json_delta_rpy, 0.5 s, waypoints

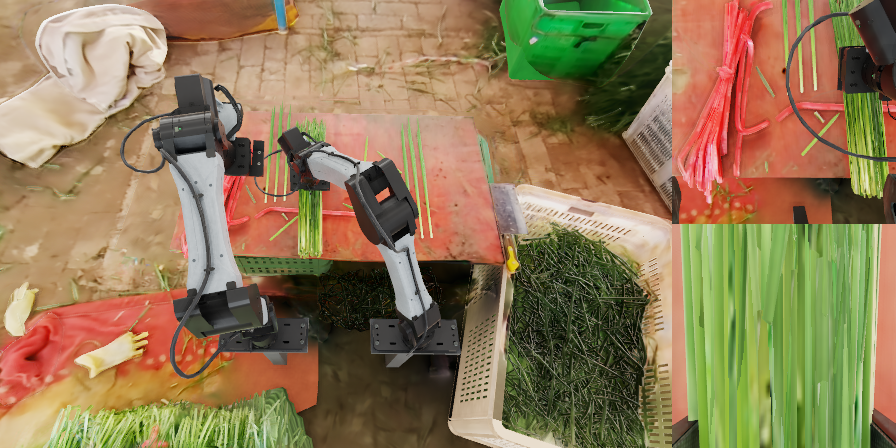R 420 84 34, 40 4 -91, 3 -100 -2, 60. L 274 222 314, 49 1 -87, -1 -100 -1, 98. Camera -191 20 921, 47 -1 -88, 1 -100 1

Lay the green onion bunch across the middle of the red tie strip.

{"right": {"position": {"x": -1.5, "y": -5.0, "z": -7.1}, "rotation": {"roll": -2.0, "pitch": 0.0, "yaw": -1.0}, "grip": 0.19}, "left": {"position": {"x": 0.1, "y": 0.0, "z": 0.1}}}
